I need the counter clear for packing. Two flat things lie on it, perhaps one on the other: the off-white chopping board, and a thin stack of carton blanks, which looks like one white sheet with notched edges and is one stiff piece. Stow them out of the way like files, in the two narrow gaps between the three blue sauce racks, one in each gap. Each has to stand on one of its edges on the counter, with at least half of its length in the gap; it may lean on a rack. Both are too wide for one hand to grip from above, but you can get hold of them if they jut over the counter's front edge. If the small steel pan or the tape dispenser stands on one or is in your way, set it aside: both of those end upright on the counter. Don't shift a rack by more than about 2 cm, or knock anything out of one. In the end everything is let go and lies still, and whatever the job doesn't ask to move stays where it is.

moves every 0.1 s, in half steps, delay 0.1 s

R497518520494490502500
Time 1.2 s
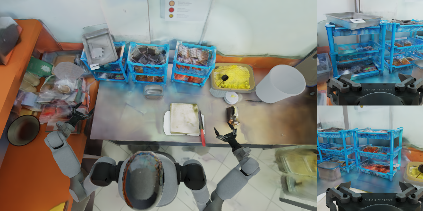C570 R610758309465525590594504535102e580771182 L383757343540527588591499459102e391772204

R493536543490478503500
R485554575484464505500e639442542
R480566593480454505500e669418572
R474578598472450498500
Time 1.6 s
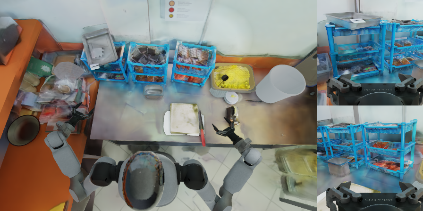C570 R608763318452528583588508548102e592767186 L383757343540527588591499459102e391772204

R474574598471452492500
R473560588475460485500
R477552576477470483500e595388618
R474540566481476483500e571396606
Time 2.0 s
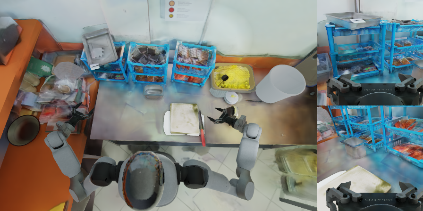C570 R602777336431544557568515572102e622750211 L383757343540527588591499459102e391772204

R482540559481480481500
R470536560483482481500
R460534565485482479500
R458544561480480471500
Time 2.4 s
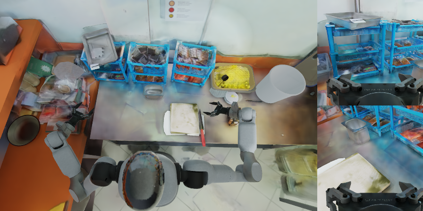C570 R597786348430560538559518579102e631737232 L383757343540527588591499459102e391772204

R463560554474482466500e479502623
R478546535480488473500e489484587
R497538512485494479500
R508522502491498489500
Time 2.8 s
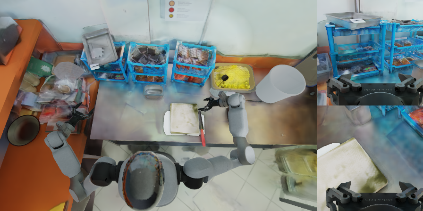C570 R591798358442580519553519583102e627739254 L383757343540527588591499459102e391772204

R498504502
hold
hold
hold
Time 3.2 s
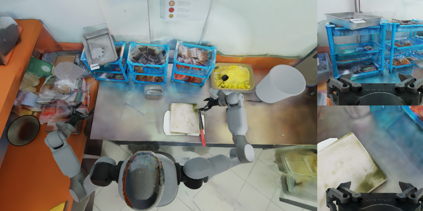C570 R591800358445582516553519582102e627739256 L383757343540527588591499459102e391772204

hold
R482524499
R466548498498498500500
R448572501
R446582509e483522517
R466570506e491510513
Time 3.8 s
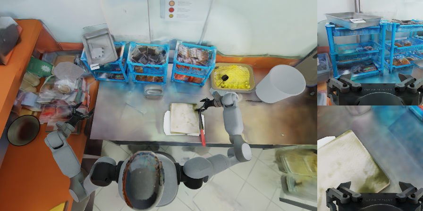C570 R585809359445582516553519583102e625742257 L383757343540527588591499459102e391772204

R488550501
R492520493
R481506479502500500500
R479500477
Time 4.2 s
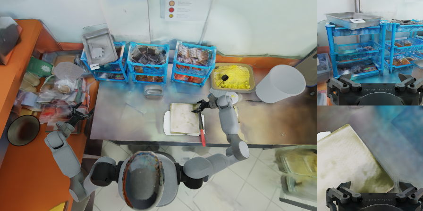C570 R581818359445582515552520583102e623744259 L383757343540527588591499459102e391772204

R481498483502502500500
R485498489e509486489
R491500491e508486496
R500502494
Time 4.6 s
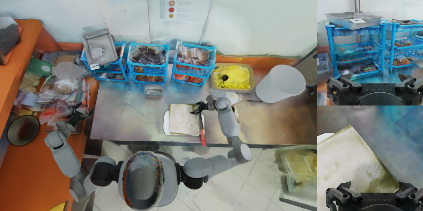C570 R578817356445582518554518582102e625743255 L383757343540527588591499459102e391772204

hold
hold
R480500473498498500500
R461500448
R448498437
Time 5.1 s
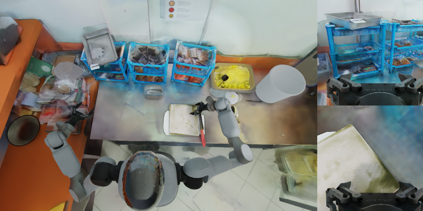C570 R576818353445582517553518582102e626741253 L383757343540527588591499459102e391772204

R448498441
R459496458
R470494472
R491474489
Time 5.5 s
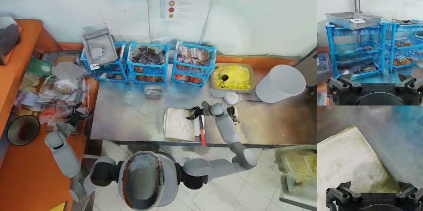C570 R568817344445582516553519583103e629739246 L383757343540527588591499459102e391772204

R504456500500502500500
R512456493504504502500e517458481
R511464481506504502500e522450467
R510494465506506504500
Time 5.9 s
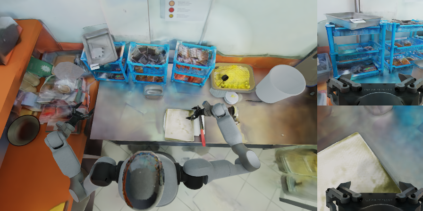C570 R568810342444581518554519582103e631734242 L383757343540527588591499459102e391772204

R500514460509510509500
R494522436507522512500
R489516419507532514500
R482508397507540514500
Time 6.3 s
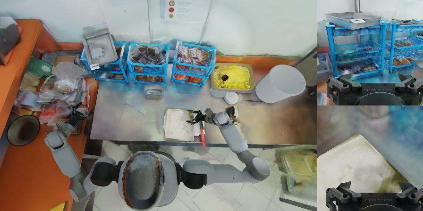C570 R568810337441576529561517578103e635724233 L383757343540527588591499459102e391772204

R479504385505548514500
R479498379505554512500
R483490385507558514500
R488482403509554513500
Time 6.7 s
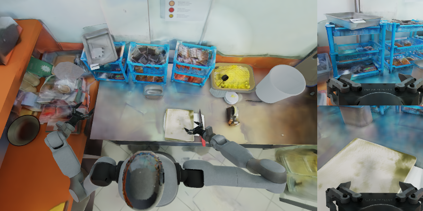C570 R566809318452564560585518549103e635690229 L383757343540527588591499459102e391772204

R497482418511552509500
R505480456512538505500
R505484478510524503500
R508490498508510500500
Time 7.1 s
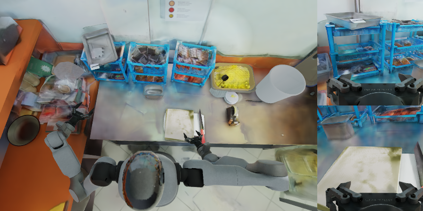C570 R567804306471555578596519521103e634686230 L383757343540527588591499459102e391772204

hold
hold
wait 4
R501512516500504502500
R500522530502506502500
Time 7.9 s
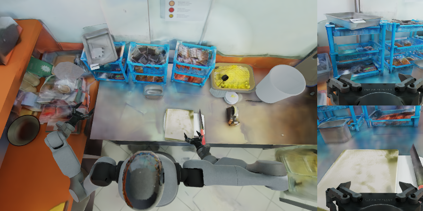C570 R567804306474554580596519519103e634688230 L383757343540527588591499459102e391772204

R504536540502508500500
R506546540500508500500
R502542526
R499532514
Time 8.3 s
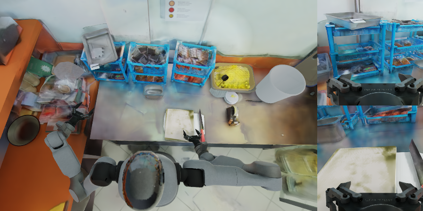C570 R568812311477554581597520514103e636700229 L383757343540527588591499459102e391772204

R477516511500498500500
R459504517502498502500
R435492524502496506500
R417488523500494508500
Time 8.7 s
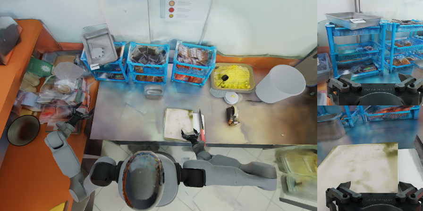C570 R563816314477554581597520515103e636709228 L383757343540527588591499459102e391772204

R411486525502492508500
R413486523502492508500
R417490523500494506500
R417490523500494506500
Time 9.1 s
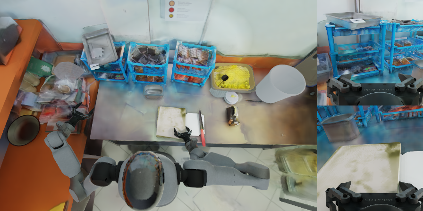C570 R547815318471553580595524519103e635721227 L383757343540527588591499459102e391772204

R415486523500492506500
R417486523500492506500
R417484523500492506500e472580496
R417488523500492506500e468582496
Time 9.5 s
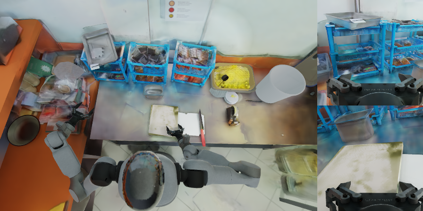C570 R531814322465553577593527524103e631735228 L383757343540527588591499459102e391772204

R421492519500494506500
R423498517498494506500
R437498518498494504500
R449500513
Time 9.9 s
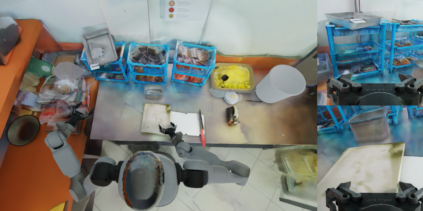C570 R516813325460552575591530528103e625750229 L383757343540527588591499459102e391772204

R463498510500496502500
R466494506
R497468512502498498500
R519444515504500496500
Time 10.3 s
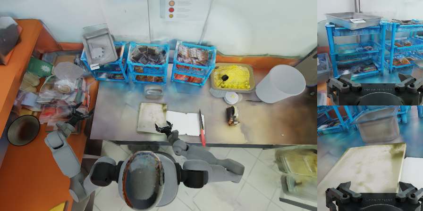C570 R509812327458552574590531530103e622755231 L383757343540527588591499459102e391772204

R547442549506492494500e528454502
R561458578504484492500e531446512
R575474618505474490500
R572484634505462490500
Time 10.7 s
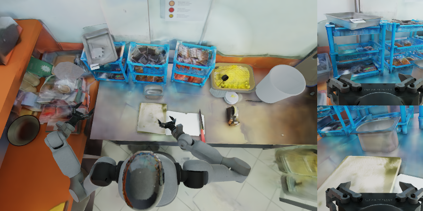C570 R516804336451552570587528540103e625748234 L383757343540527588591499459102e391772204

R562492630499458486500
R545492617493458486500
R516492569491466491500
R506504530492476493500
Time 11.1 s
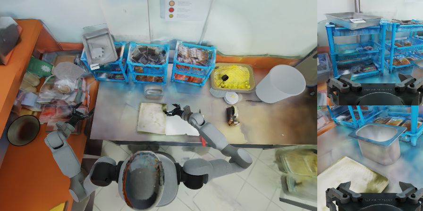C570 R524802356436558550573524565103e626745247 L383757343540527588591499459102e391772204

R496508502494488496500
R502502506
hold
hold
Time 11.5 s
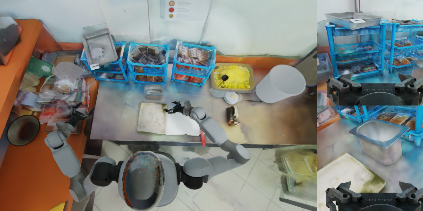C570 R524803358434561543568524569103e624746253 L383757343540527588591499459102e391772204

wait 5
R480518503
R460536508498498500500
R445556513
R443564523e463534546
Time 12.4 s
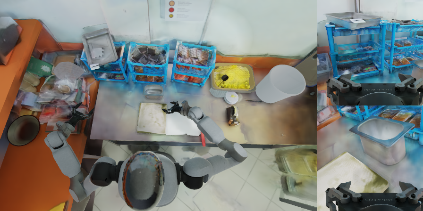C570 R520806359434561543568525569103e622748255 L383757343540527588591499459102e391772204

R463556516e476516536
R486542507
R487522489
R470506472
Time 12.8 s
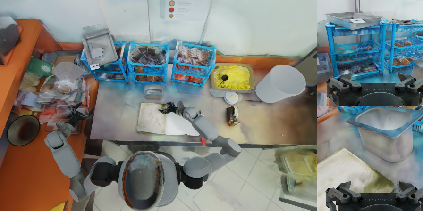C570 R513817362434562542568525569103e617753261 L383757343540527588591499459102e391772204

R447498447
R436498436500496502500e502502494
R425496426498494504500e500502498
R430496428
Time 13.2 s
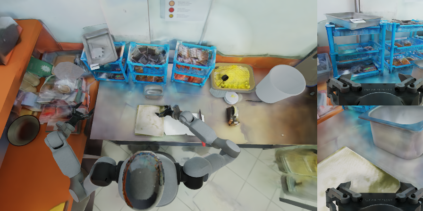C570 R504818354434562543568525569103e617755259 L383757343540527588591499459102e391772204

R436496434
R432500428
R432500428
R434498430e486516503
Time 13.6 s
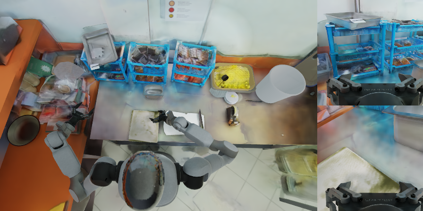C570 R494818344434562543567524570103e615757258 L383757343540527588591499459102e391772204

R436498432e486514505
R438498436
R449498447500500502500
R455498455
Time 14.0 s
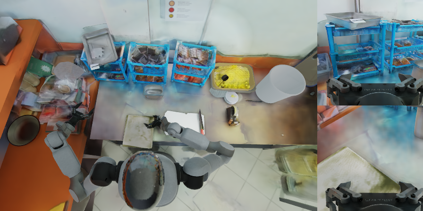C570 R482818331434562542567524570103e612761259 L383757343540527588591499459102e391772204

R468496468e491504513
R474494476502500500500e495496518
R492480494
R500462504
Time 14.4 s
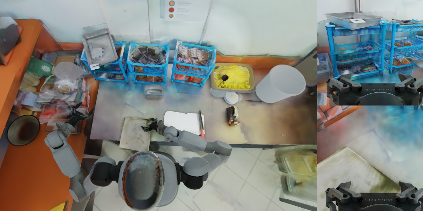C570 R477818326434562543568524569103e610762260 L383757343540527588591499459102e391772204

R507460510
R511470509
R506484504e509482513
R504492504e507486514
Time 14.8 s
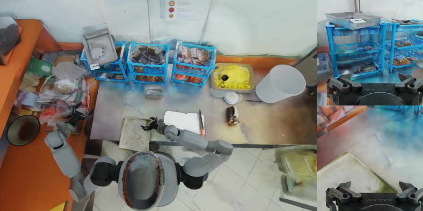C570 R477812327434561543568524570103e611761261 L383757343540527588591499459102e391772204

hold
hold
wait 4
R520498495498502498500 L524502503496510502500
R541498487498504496500 L546506505492522504500
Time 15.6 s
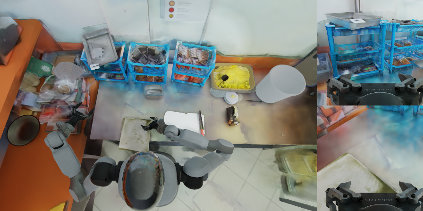C570 R478811327434562543568524569103e613758262 L384757343541527587591499458102e389771205

R565496480500506494491 L588506505490538505500
R578496471500506494491 L616504501488548505500e415432527
R576498471502510494488 L640504499486548501500e418428533
R571500476506514494493 L646514495484544501500
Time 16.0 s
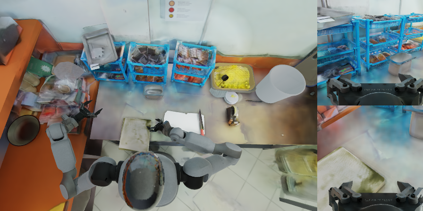C570 R491811323439564546572521566094e620751255 L403757344562534571576498435102e378763210

R555504475506514494492 L652520491484538497500
R547508475506512494495 L652514491488534497500e455456551
R547510477508514494492 L650520489488526495500e461456548
R553514477510518493494 L647526487486520495500
